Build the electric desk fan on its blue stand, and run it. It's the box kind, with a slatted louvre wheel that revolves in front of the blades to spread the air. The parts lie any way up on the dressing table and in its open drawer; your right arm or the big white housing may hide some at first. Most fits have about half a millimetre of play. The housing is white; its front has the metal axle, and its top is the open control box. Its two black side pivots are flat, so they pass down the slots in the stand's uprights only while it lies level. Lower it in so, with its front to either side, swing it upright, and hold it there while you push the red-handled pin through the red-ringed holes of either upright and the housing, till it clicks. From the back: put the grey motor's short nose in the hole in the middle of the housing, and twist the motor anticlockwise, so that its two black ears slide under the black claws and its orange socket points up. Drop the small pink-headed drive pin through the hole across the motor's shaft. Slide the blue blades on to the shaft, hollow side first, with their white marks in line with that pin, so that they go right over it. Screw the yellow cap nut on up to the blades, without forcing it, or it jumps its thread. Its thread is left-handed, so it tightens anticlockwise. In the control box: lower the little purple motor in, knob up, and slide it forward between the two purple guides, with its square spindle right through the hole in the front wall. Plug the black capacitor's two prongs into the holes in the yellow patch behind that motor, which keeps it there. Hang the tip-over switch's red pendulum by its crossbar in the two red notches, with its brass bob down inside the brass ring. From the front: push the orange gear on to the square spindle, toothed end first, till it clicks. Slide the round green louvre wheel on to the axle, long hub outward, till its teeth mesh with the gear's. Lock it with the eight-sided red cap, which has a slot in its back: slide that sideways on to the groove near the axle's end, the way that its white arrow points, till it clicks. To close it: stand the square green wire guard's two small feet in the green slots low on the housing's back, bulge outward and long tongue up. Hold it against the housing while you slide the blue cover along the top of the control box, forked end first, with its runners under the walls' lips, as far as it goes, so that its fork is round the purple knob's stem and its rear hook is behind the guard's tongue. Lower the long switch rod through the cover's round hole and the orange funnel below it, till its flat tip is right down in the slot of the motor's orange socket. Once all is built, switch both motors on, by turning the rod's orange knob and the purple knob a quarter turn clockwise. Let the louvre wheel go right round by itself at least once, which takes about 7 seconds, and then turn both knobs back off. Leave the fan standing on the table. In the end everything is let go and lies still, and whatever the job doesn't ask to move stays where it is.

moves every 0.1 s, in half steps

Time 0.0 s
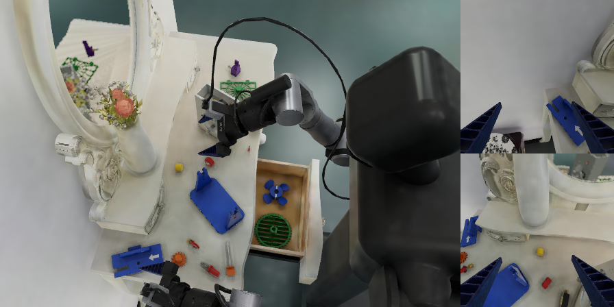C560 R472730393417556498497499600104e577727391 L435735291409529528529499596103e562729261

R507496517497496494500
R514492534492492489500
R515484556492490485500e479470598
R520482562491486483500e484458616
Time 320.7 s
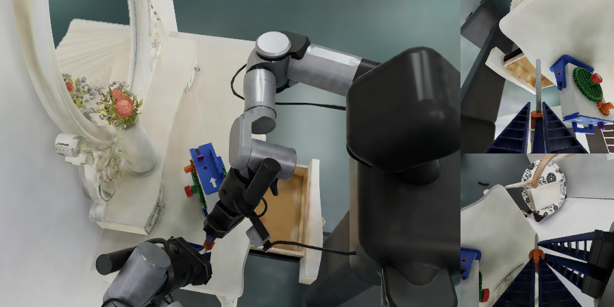C560 R483726314468587462445450433007e519665403 L481729312533587538424500565020e506662243

L485470480
R500490510499516496495 L486474476
R498480523499532492495e497478494 L486476474
R498474525498534490495e497474494 L487484472
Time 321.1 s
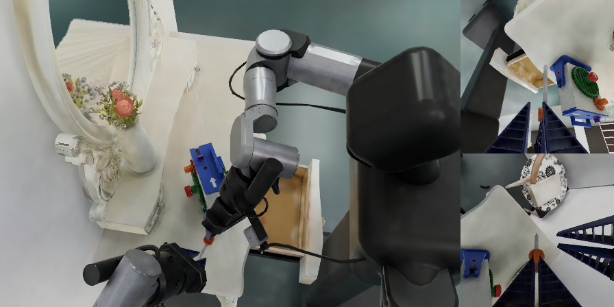C560 R483723318467588466433453443007e519663403 L478724307533587538424500565020e506660242

R496474527498534490495 L489490469
R494474527498536490495 L493494471
R494472527499536492495 L494498475
R494472527499534492495 L495498479
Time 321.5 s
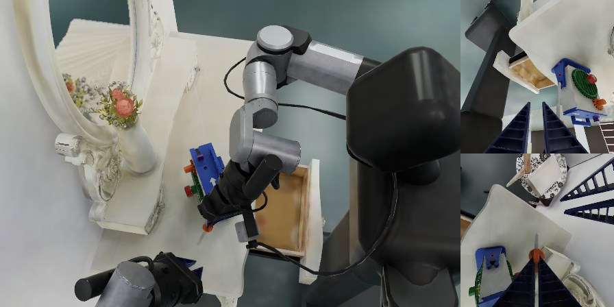C560 R483718324465590475417458463007e519659402 L477723301532587538424500565020e507659240

R496474525498534490495 L497498480
R494474527498536490495 L497500482
R494474527496536490495 L497500484
R494474527496536490495 L498500488
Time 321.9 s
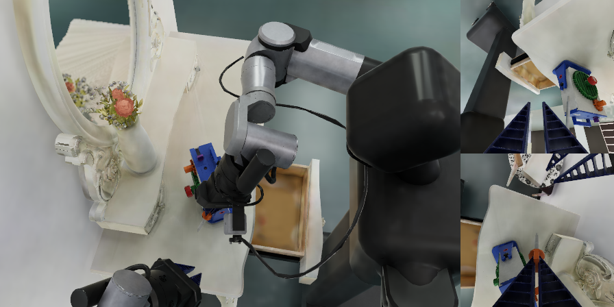C560 R482714330467593482407465488007e518656400 L476723298532587538424500565020e508659239

R494474527498536490495 L498500490
R494476527498536490495 L499500492
R495478529498536490495 L497500494
R495478531498536490495e507458503
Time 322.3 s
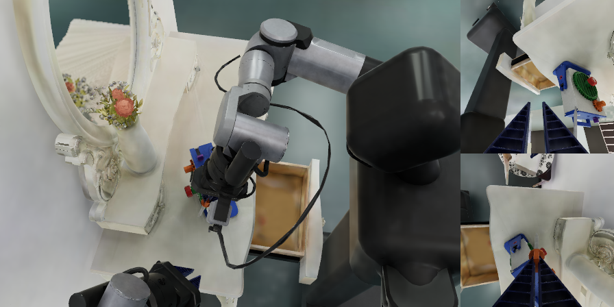C560 R482709336471595490405472514007e518652400 L476723297532587538424500565020e508659238

R495478531498536490495e509452505
R491480534499536492495
R493482533499536492495 Le500488500
R495484535498536490495 Le500488500
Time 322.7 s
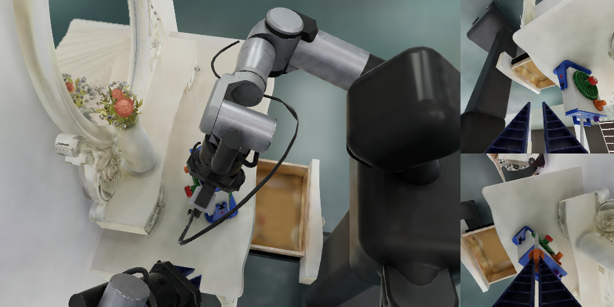C560 R481706343476597496410479539007e520646400 L476723297533586538424500565020e508658238

R495484533498536490495e509466505
R494486535498536490495e511462506
R492486538499538492495
R494490537498538490495
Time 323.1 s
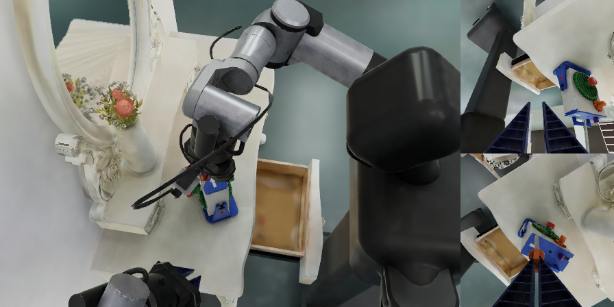C560 R480703349482598500421485559007e521641401 L476723297532587538424500565020e508657238

R494492537498536490495
R494494537498538490495e509476507
R496496537498538490495e511472506
R492494540499536492495
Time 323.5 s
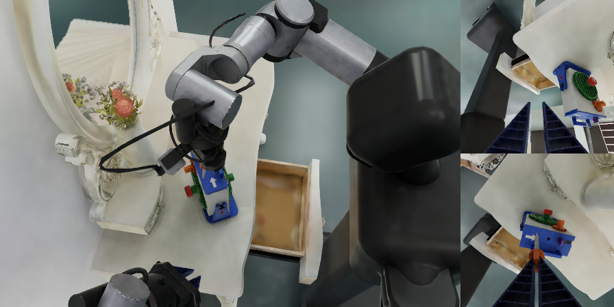C560 R480702358491600503441493580007e522638402 L476723297532587538424500565020e508657238

R494496537496536490495
R496500537498536490495
R495504535498534490495
R498504523499522494495e507484503
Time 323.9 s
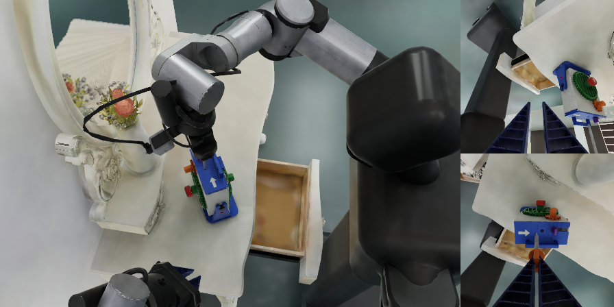C560 R479702364498600503460497591007e523638403 L476723297532587538424500565020e508657238

R498510514500510498495e509482505
R496512513 Le500488500
R499514508 Le500488500
R499512506
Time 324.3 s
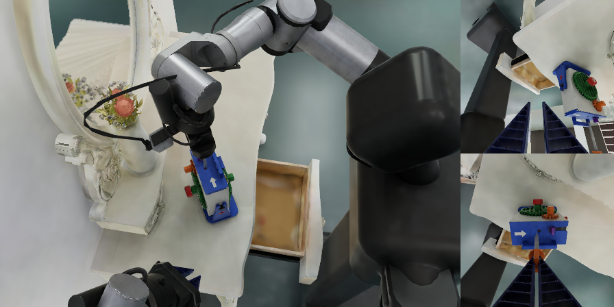C560 R479705366499600503464497593007e524637404 L476723297532587538424500565020e508656238

R499512506
R499512506
R499512506e504492501
R499510506e504490499
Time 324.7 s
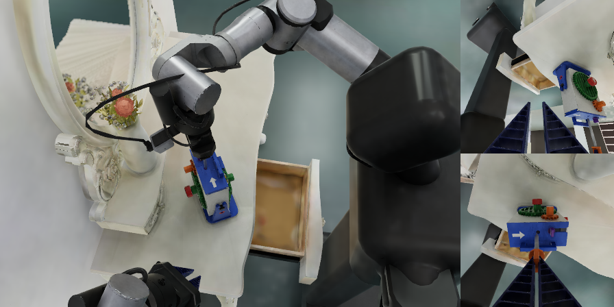C560 R479707367499600502463498593007e524637405 L476723297532587538424500565020e508656238

R499502504
hold
hold
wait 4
R496504501500502498495
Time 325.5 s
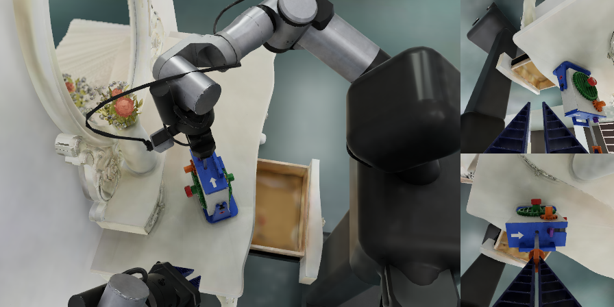C560 R478707368499600502464497593007e524636405 L476723297532587538424500565020e508656238

R494510501499504496495
R496508503
R500510502
R502512500
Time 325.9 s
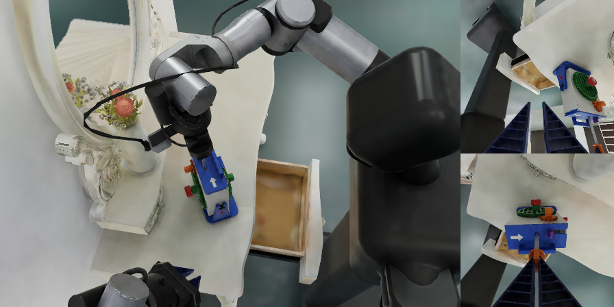C560 R477709368500600502465498594007e523637404 L476723297532587538424500565020e508656238

R502514502
R500514502
R500510502
R500504502
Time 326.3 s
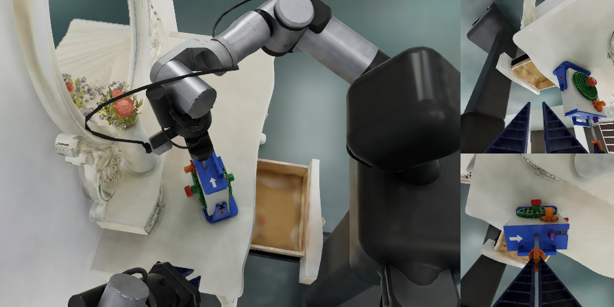C560 R478711368500600502465498594007e523638404 L476723297532587538424500565020e508656238

hold
hold
R500514500
R500526500
R500532500
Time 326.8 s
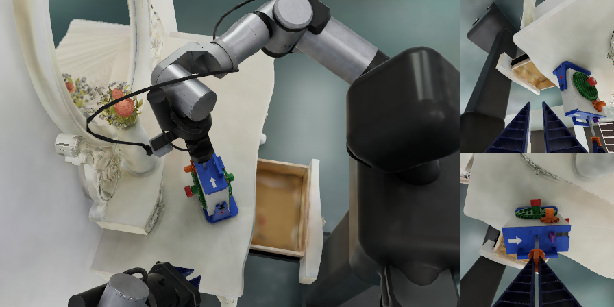C560 R478713368501600502465498594007e523639404 L476723297532587538424500565020e508656238

R500534500
R500536500
R500534500
R500532500
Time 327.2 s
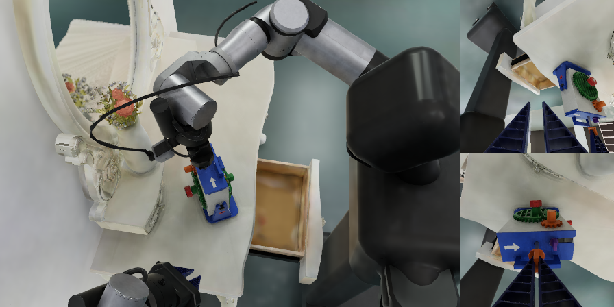C560 R478721368501600502465498594007e522642405 L476723297532587538424500565020e508656238

R500530500
R500522500
R500518500
R500516500
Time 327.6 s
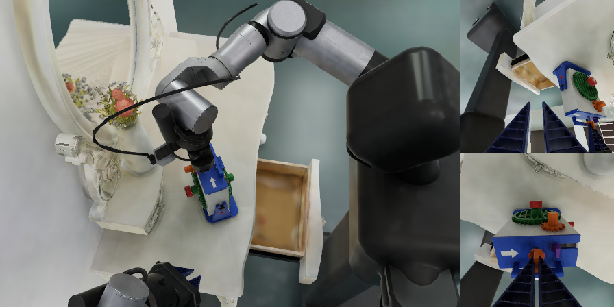C560 R478725368501600502465498594007e522644405 L476723297532587538424500565020e508656238

R500514500
R500512500
R500512500
R500514500
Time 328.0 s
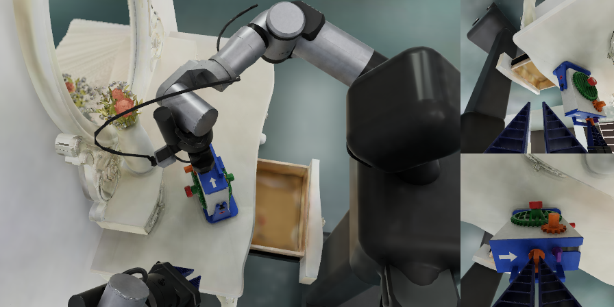C560 R478727368501600502465498594007e522645406 L476723297532587538424500565020e508656238

R500514500
R500508500
hold
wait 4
R498500502500530502495
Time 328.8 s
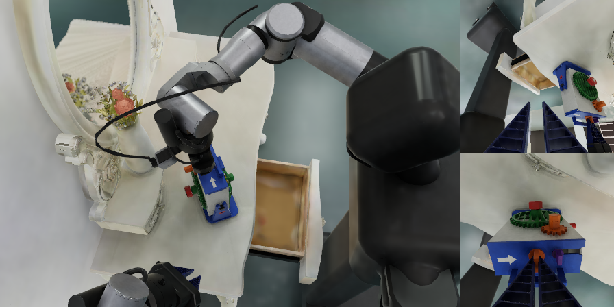C560 R478729368500600502470498595007e522646406 L476723297532587538424500565020e508656238

R498500502500560502495
R498500502500566502495
R498500502500568502495
R500500502500568502495
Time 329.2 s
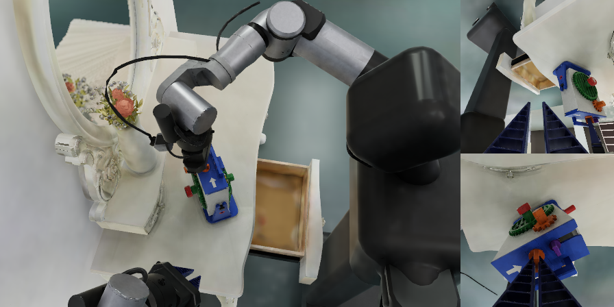C560 R478729368500600503521497598007e522645407 L476723297532587538424500565020e508656238

R500500502500566502495e504508512
R500500502500566502495e504512514
R500500502500568502495
R500500502500568502495
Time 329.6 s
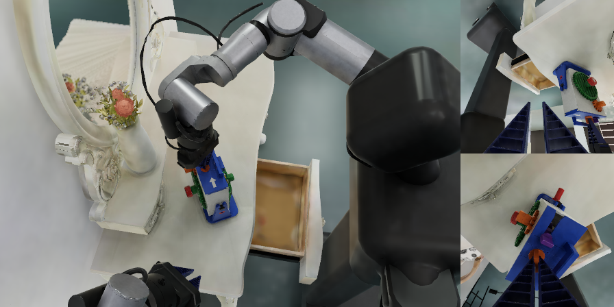C560 R478729369501600503567497574007e523646409 L476723297532587538424500565020e508656238

R501500504500566502495
R500500502500566502495
R502500502500566502495
R500500502500536500495
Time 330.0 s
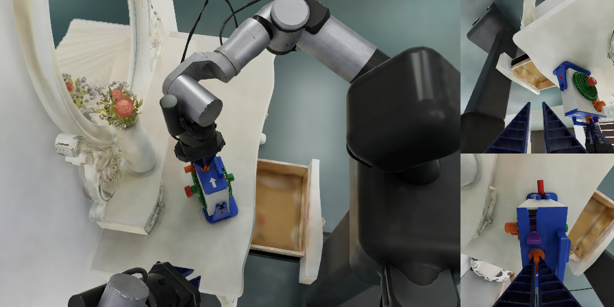C560 R478729369501600503594498535007e524645411 L476723297532587538424500565020e508656238

R500500502500506500495e501510504
Re499510504
hold
R500500502500500500514
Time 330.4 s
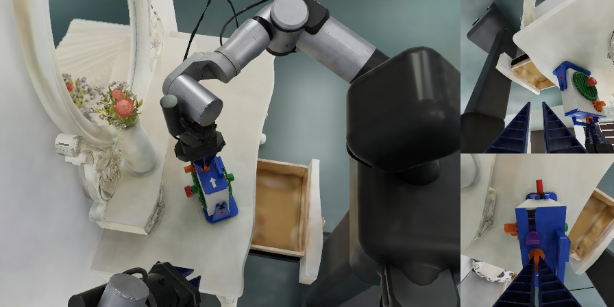C560 R478729369501600503594498534008e524646412 L476723297532587538424500565020e508656238

R500500502500500500510
R500500502500500500506
hold
hold
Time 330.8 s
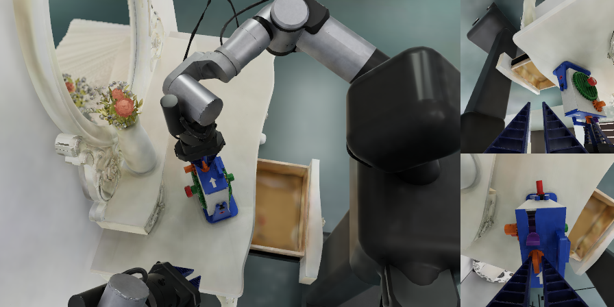C560 R478729369501600503594498534016e525646412 L476723297532587538424500565020e508656238

hold
R500482498
R500464498500496500500
R496468499500480502500
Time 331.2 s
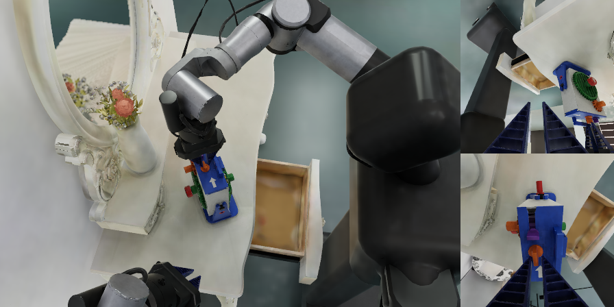C560 R478725369501600503592498538016e525644412 L476723297532587538424500565020e508656238

R496484501502466502500
R498490502502464502500
R496490503501464504500
R497492505501464504500
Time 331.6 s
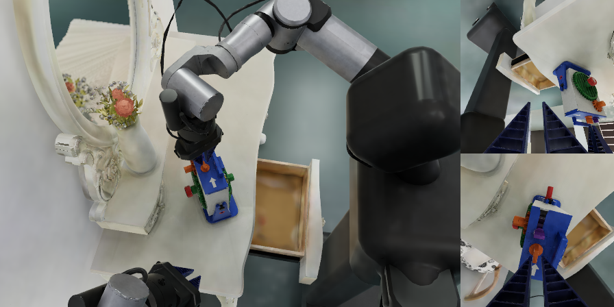C560 R478723370498600504581499559016e525643411 L476723297532587538424500565020e508656238

R497494505503464504500
R497496507502464502500
R495498509500464502500e501514506
R493500509500466502500e501514508
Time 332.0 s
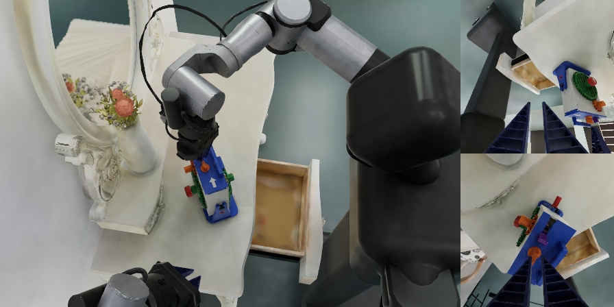C560 R476722371494600504558500581016e525644413 L476723297532587538424500565020e508656238

R499500506500466502500
R497498507503464504500
R495500507502464502500
R497500505500464502500
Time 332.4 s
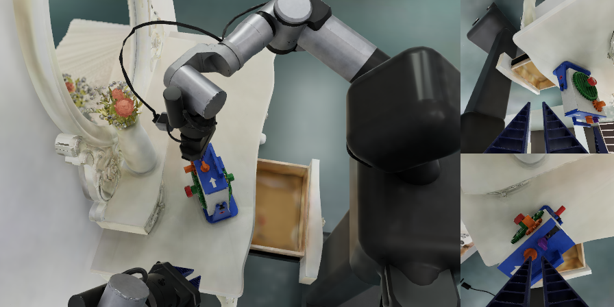C560 R476722373492600503534500594016e526645414 L476723297532587538424500565020e508656238

R495500507500464502500
R495500507500464502500
R495500507501466504500
R497500507501466504500
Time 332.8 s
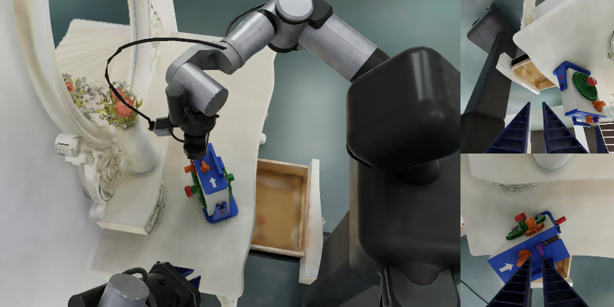C560 R475722374489599501507500600016e527646415 L476723297532587538424500565020e508656238

R499502506502464502500e504516510
R497506505502464502500e501518508
R500508500500464502500
R500508500500464502500
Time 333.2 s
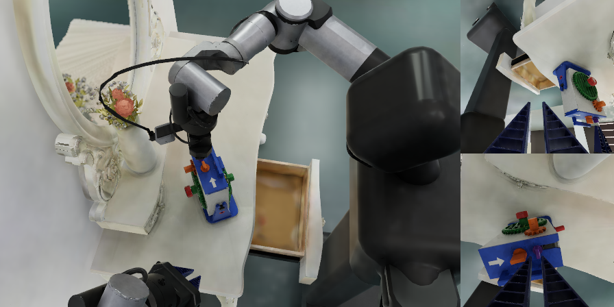C560 R474723375487599499479498598016e527648417 L476723297532587538424500565020e508656238

R500508502500464502500
R500512500500480502500
R500512500
R500514500500498500500
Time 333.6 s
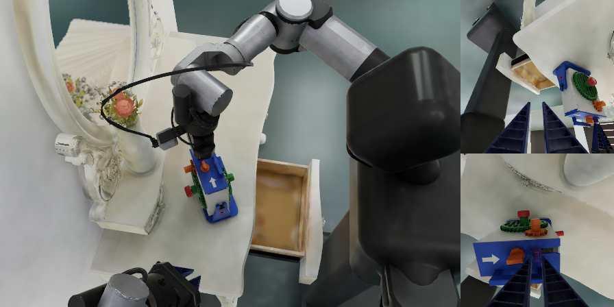C560 R474726375486599497467498594016e528649418 L476723297532587538424500565020e508656238

R500514500
R502514500500496500500
R502514500
R502510502
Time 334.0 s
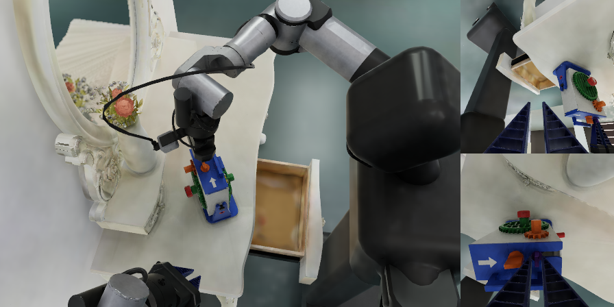C560 R474728375486599497465498594016e528650419 L476723297532587538424500565020e508656238

R500504502
hold
hold
hold
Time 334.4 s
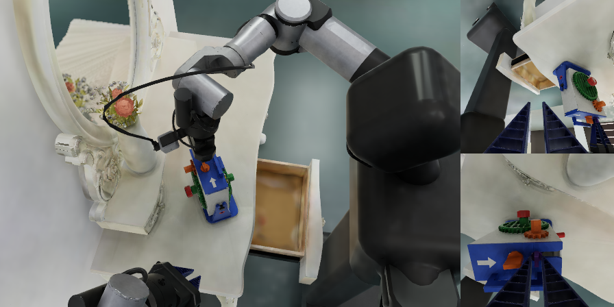C560 R474728375486599497465498594016e528651419 L476723297532587538424500565020e508656238

hold
R500502500502500500484
R500500500500500500484
hold
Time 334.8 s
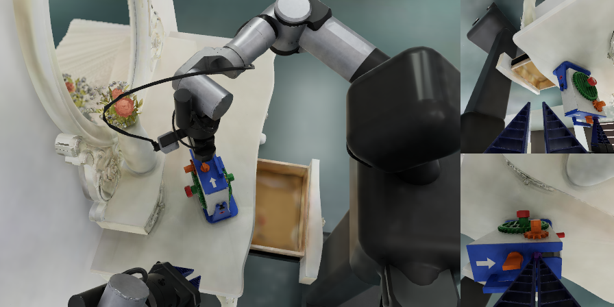C560 R474729375486599497465498594005e528651418 L476723297532587538424500565020e508656238

hold
hold
hold
hold
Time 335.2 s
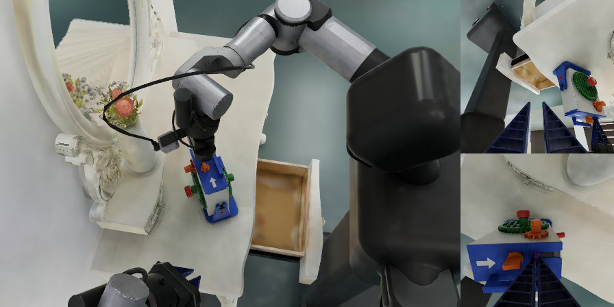C560 R474729375486599497465498594005e528651419 L476723297532587538424500565020e508656238

hold
hold
hold
R500500500502514500496
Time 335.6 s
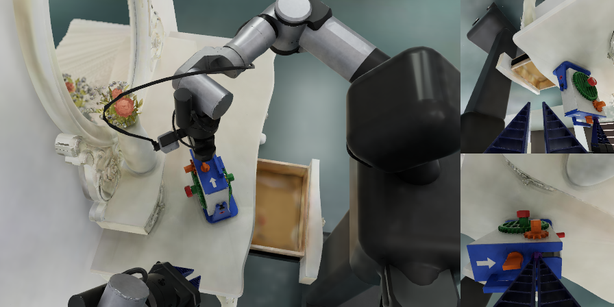C560 R474729375486599497467498594005e528651419 L476723297532587538424500565020e508656238

R500500500502530500496
R500500500500534502496
R500500502500534502496
R500500500502534500496
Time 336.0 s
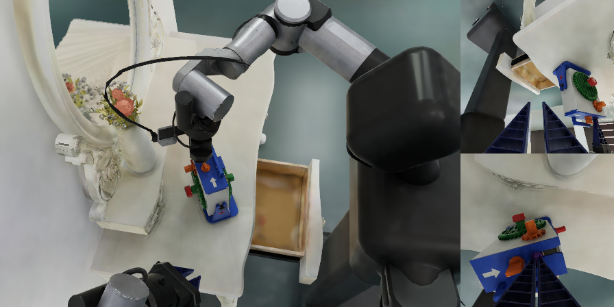C560 R474728376485599501493498600005e527650418 L476723297532587538424500565020e508656238

R498500500502534500496
R498502500500532502496
R500502500500532502496
R500500500502534500496
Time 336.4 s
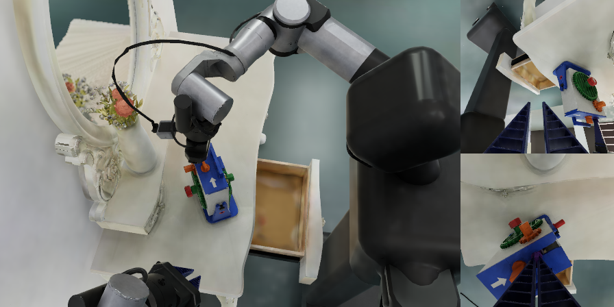C560 R474729376486599505518497598005e527650417 L476723297532587538424500565020e508656238

R500500500502534500496e495510493
R500500502500534502496e495512497
R500500500500534502496
R500500500500534500496
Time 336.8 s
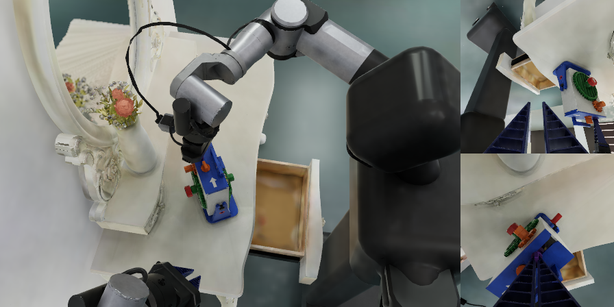C560 R474728376487599509543497590005e526651415 L476723297532587538424500565020e508656238

R500500500500534500496
R500500500502534500496
R500500500502534500496
R500500500500534502496
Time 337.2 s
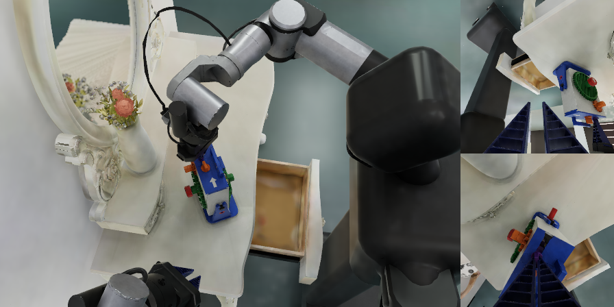C560 R474728376490599513565497576005e524651413 L476723297532587538424500565020e508656238

R500500500500534502496
R500500500502532500496
R500500500502534500496
R500500500500534502496
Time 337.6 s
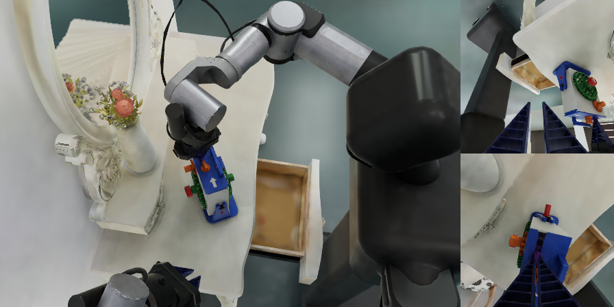C560 R474728376493598516583497556005e524651412 L476723297532587538424500565020e508656238

R500500500500534502496
R500500500500534500496
R500500500500534500496
R500500500500520500496
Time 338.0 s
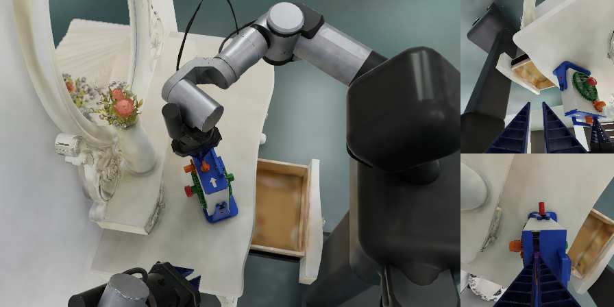C560 R474728376496599517594498535006e523651411 L476723297532587538424500565020e508656238

hold
hold
hold
R500500500502500500514
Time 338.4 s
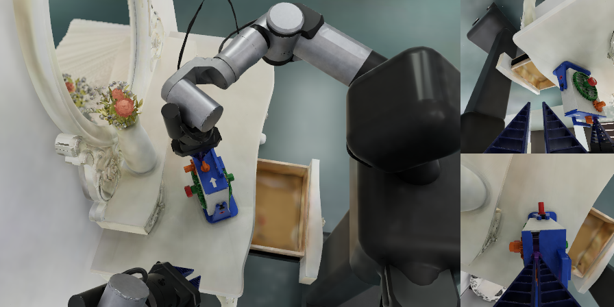C560 R474728376496598517594498534007e523651411 L476723297532587538424500565020e508656238

R500500500502500500511
R500500500500500500507
hold
hold
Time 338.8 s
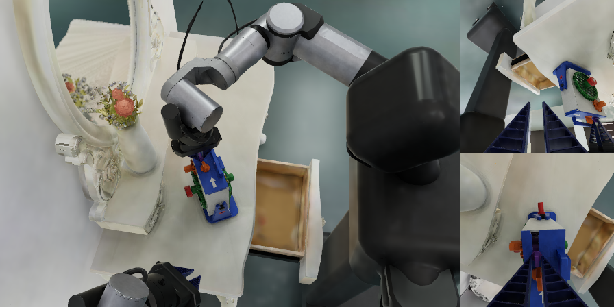C560 R474728376496598517594498534016e523651411 L476723297532587538424500565020e508656238

hold
hold
hold
hold
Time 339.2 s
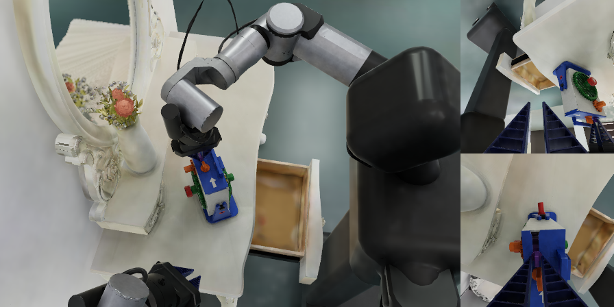C560 R474728376496598517594498534016e523651411 L476723297532587538424500565020e508656238

hold
hold
hold
hold
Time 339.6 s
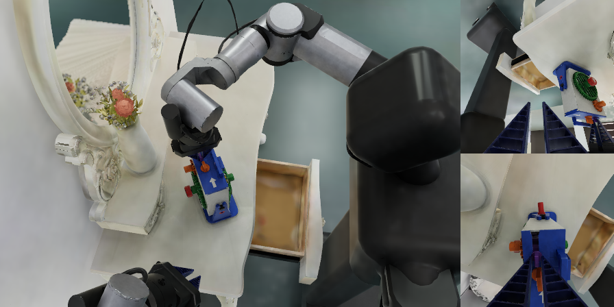C560 R474728376496598517594498534016e523651411 L476723297532587538424500565020e508656238

hold
hold
hold
hold
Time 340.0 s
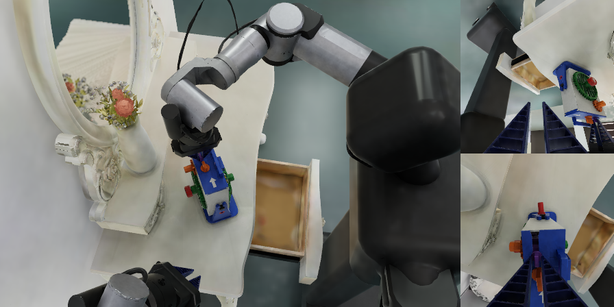C560 R474728376496598517594498534016e523651411 L476723297532587538424500565020e508656238

hold
hold
hold
hold
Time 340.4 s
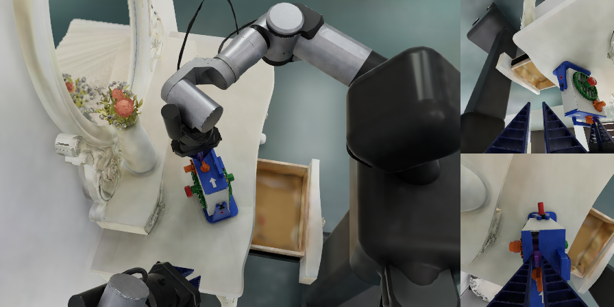C560 R474728376496598517594498534016e523651411 L476723297532587538424500565020e508656238

hold
hold
hold
hold
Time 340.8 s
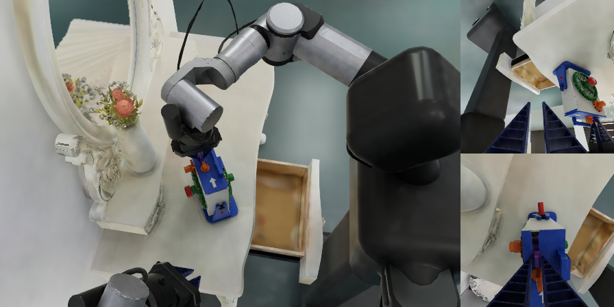C560 R474728376496598517594498534016e523651411 L476723297532587538424500565020e508656238

hold
hold
hold
hold
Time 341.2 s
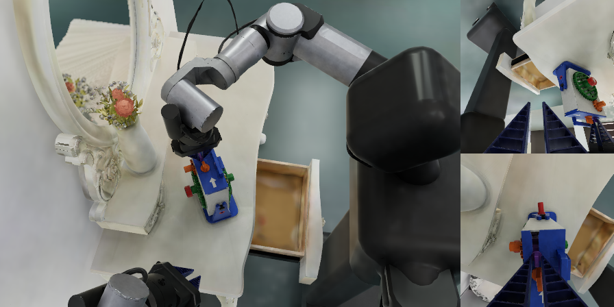C560 R474728376496598517594498534016e523651411 L476723297532587538424500565020e508656238

hold
hold
hold
hold
